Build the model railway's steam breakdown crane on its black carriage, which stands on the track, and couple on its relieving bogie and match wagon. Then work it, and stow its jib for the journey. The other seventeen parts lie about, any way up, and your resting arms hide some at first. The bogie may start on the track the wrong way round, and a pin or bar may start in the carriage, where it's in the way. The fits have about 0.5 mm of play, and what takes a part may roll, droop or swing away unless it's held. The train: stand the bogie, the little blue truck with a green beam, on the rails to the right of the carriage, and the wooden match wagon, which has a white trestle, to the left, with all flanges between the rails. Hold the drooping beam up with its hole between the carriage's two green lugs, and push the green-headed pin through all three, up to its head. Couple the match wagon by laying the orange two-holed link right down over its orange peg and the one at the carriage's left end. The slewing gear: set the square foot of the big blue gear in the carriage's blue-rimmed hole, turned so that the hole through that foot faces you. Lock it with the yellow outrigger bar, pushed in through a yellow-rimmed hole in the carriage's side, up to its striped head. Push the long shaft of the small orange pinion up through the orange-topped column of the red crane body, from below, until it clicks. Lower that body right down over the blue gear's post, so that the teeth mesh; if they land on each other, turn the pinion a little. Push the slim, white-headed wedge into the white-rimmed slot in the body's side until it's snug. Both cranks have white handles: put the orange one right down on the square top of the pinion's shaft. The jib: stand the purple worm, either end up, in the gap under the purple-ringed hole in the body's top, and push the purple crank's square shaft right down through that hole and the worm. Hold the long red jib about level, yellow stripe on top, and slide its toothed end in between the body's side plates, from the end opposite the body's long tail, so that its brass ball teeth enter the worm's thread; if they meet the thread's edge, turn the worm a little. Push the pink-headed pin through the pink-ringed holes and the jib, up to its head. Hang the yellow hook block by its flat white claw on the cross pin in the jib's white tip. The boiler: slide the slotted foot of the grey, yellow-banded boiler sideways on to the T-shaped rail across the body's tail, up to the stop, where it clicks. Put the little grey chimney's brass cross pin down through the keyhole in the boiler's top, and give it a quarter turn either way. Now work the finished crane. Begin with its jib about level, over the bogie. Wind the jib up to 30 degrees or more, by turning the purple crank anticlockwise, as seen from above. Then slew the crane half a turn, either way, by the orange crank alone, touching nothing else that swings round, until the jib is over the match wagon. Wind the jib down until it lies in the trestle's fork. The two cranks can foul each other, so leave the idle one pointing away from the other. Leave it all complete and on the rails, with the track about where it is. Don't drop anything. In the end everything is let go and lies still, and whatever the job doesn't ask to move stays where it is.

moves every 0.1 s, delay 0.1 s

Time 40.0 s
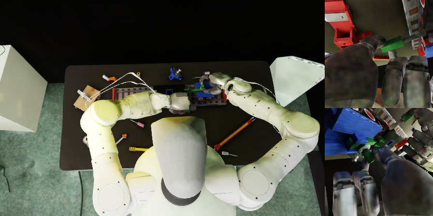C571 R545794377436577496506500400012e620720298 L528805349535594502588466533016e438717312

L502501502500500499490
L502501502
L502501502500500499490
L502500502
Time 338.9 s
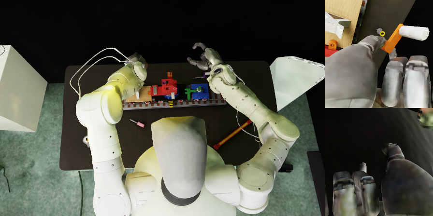C571 R531764408422547540458506410052e608738302 L462782395457589517532497595015e448682309

R496498513496500499500 L511492498
R496499512495500499500 L511492498500502501490
R497499509496499499500 L509494499
R497502507497499499500 L510495498501502501490
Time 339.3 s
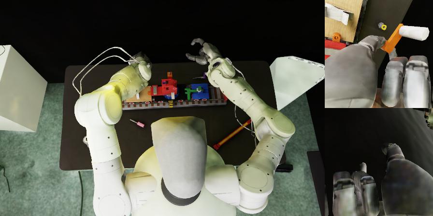C571 R529764413422551537458501409052e604737306 L466779394457588519535497594015e447681308

R496506505496499498500 L512494498501502502490e496499499
R495507505495499498500 L512493498e495500499
R495507505496499498500 L511493498501501501490
R495507505496499499500 L512493498501502501490
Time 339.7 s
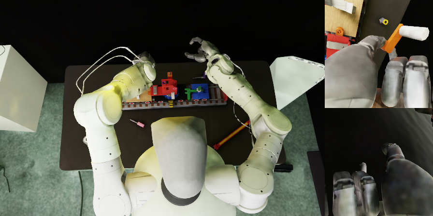C571 R528767415423556532459497409052e600736309 L471777394455587520537497593015e448680308

R496507505495499499500 L512493498501503501490
R495506505495498498500 L512493498
R496505504497499498500 L510494498500501501490e496501500
R497508501 L510495498500502502490e495502501
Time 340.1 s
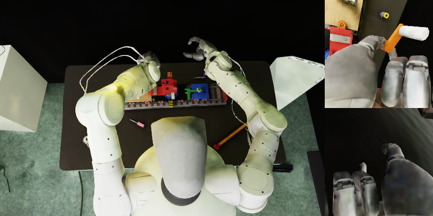C571 R526769417424559528461493408052e597735311 L476774393455586522540497592015e449679308

R497512498498501499500 L510495498
R497514497e498498502 L512494498501502501490
R497513497498501499500e498498502 L512494498501502501490
R499512498498501498500 L512494498501502502490
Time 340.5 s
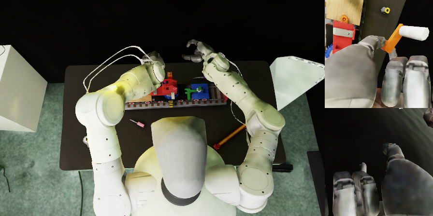C571 R525775416426561527459491409052e595736311 L481772392454586524543498590015e449679308

R498514497498501498500 L513494497501502502490e498502501
R497514497 L513495497501503501490e496503501
R497512498499501499500 L509496498
R499506499 L511496498501502501490
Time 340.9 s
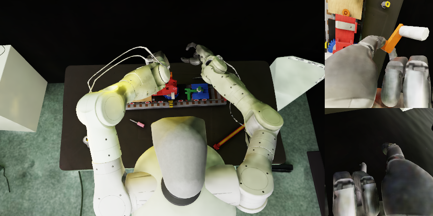C571 R524780414427563526458490410052e594737311 L486770391453585526546498589015e450679308

L513496498501503502490
L513496498501503502490
L513496498501503502490e498505502
L513496498501503502490e496507503
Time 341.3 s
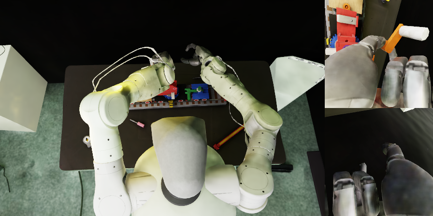C571 R524781414428564526458489410052e594737311 L492768390452583529550498587015e452678308

L510497498
L509497498501502501490
L509498498
Re501495502 L508497499501502501490
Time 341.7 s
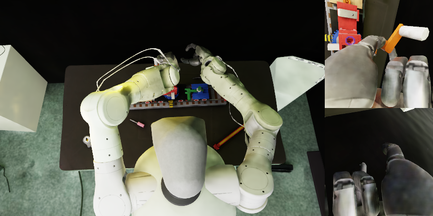C571 R524781414428564527458490410052e594737312 L496767389452582531552498585015e452680309

Re501494502 L507500499501502502490e496507503
L506502499501503502490e495510504
L504504499500503501490
L505503499500502501490
